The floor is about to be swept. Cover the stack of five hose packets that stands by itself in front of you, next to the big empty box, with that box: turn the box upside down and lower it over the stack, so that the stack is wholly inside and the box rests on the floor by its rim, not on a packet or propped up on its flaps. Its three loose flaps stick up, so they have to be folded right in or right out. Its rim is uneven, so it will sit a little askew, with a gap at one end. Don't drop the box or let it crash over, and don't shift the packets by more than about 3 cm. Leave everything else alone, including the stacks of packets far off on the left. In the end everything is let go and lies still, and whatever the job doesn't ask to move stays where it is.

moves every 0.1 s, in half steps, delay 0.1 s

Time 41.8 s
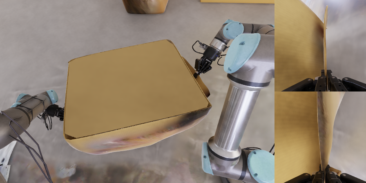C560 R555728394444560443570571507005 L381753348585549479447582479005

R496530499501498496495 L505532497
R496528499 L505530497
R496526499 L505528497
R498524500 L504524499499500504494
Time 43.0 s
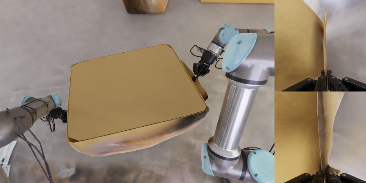C560 R554736393446562443572569508005 L382762347583552479444580479005

R499510498 L504510499
R498510500 L504508499
R498512501500500498496 L504508499
R498512501 L504508499500500502494
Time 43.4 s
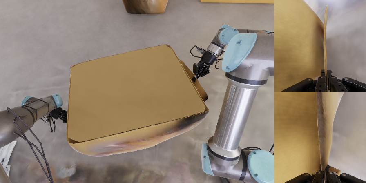C560 R554737393447562442572569508005 L382763347582553479443580479005

R497512503 L504508499
R495512505 L504508499
R500500500 L500500500
R500500500 L500500500
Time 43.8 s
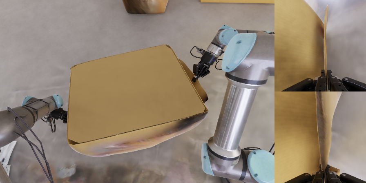C560 R555738393447562442573568508005 L382764347582554479443579479006

R505492495
R512484493
R512482493
R512484493
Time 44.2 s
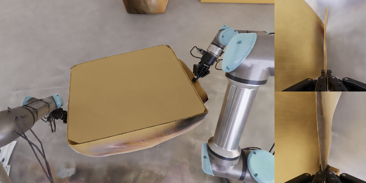C560 R555738392447563443572568508004 L382764347582554479443579479006

R509488496
R507492498
R504494499
R504496501
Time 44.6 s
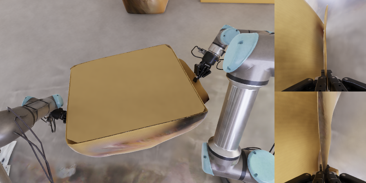C560 R556736392447562443572569508004 L382764347582553478443579479005

R502496500
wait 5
R500504502 L500500500
R500506502 L500502500
R500506502
R500508502 L500504500
R500508500 L500506500
R500510500 L500506500
